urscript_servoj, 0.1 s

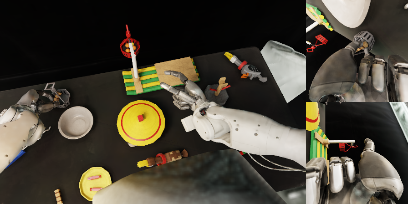R joints 64 -44 -2 87 -5 -29 22, 533 -73 144, 43 90 8, -71 29 64, 95, tips -69 -36 200, -71 -150 200, -28 -75 100, -8 -78 94, 10 -86 82. L joints 87 -49 -24 63 -42 -16 -14, 593 334 48, 28 -46 -84, 67 72 -17, 12, tips -42 85 191, -43 106 192, -26 77 97, -6 80 93, 13 86 84. Camera 180 34 788, 41 -8 -91, -20 -98 0
servoj([1.1147, -0.7618, -0.0315, 1.5162, -0.0883, -0.5134, 0.3923]) # right
rq_move(0) # right
set_thumb([-0.069, -0.036, 0.200]) # right
set_index([-0.071, -0.150, 0.200]) # right
set_middle([-0.028, -0.075, 0.100]) # right
set_ring([-0.008, -0.078, 0.094]) # right
set_little([0.010, -0.086, 0.082]) # right
servoj([1.5101, -0.8509, -0.4176, 1.1039, -0.7394, -0.2710, -0.2419]) # left
rq_move(224) # left
set_thumb([-0.042, 0.085, 0.191]) # left
set_index([-0.043, 0.106, 0.192]) # left
set_middle([-0.026, 0.077, 0.097]) # left
set_ring([-0.006, 0.080, 0.093]) # left
set_little([0.013, 0.086, 0.084]) # left

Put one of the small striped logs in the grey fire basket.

rq_move(193) # left
set_thumb([-0.044, 0.081, 0.194]) # left
set_index([-0.044, 0.110, 0.194]) # left
